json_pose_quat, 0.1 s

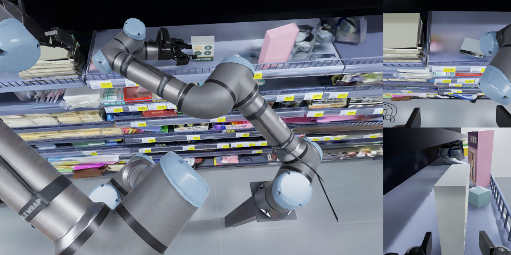R 627 -25 54, 19 -94 -27, -98 -18 -7, 60. L 376 383 324, 46 -1 -89, 2 -100 2, 88. Camera -127 23 764, 46 -2 -89, -6 -100 -1
{"right": {"position": [0.627, -0.025, 0.054], "rotation": [0.366, 0.599, -0.527, 0.479], "gripper": 0.060}, "left": {"position": [0.376, 0.383, 0.324], "rotation": [0.008, 0.971, 0.014, 0.237], "gripper": 0.088}}

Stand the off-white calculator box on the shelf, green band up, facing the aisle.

{"right": {"position": [0.633, -0.053, 0.046], "rotation": [0.365, 0.599, -0.527, 0.480], "gripper": 0.020}, "left": {"position": [0.376, 0.384, 0.324]}}
